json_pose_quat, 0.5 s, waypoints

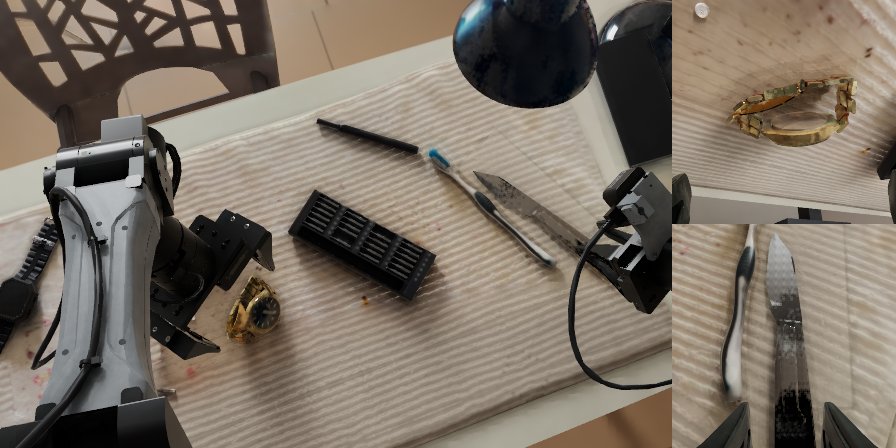R 284 -285 55, 61 32 -73, 44 -90 -2, 37. L 350 111 79, -30 -31 -90, 59 -80 7, 98. Camera 159 71 824, 30 -11 -95, -35 -94 0
{"right": {"position": [0.284, -0.285, 0.055], "rotation": [0.095, -0.906, -0.206, -0.358], "gripper": 0.037}, "left": {"position": [0.350, 0.111, 0.079], "rotation": [0.102, 0.929, 0.298, -0.194], "gripper": 0.098}}

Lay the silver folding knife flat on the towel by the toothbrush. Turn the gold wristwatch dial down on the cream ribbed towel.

{"right": {"position": [0.284, -0.286, 0.050], "rotation": [0.092, -0.908, -0.212, -0.350], "gripper": 0.036}, "left": {"position": [0.348, 0.107, 0.074], "rotation": [0.106, 0.921, 0.307, -0.213]}}
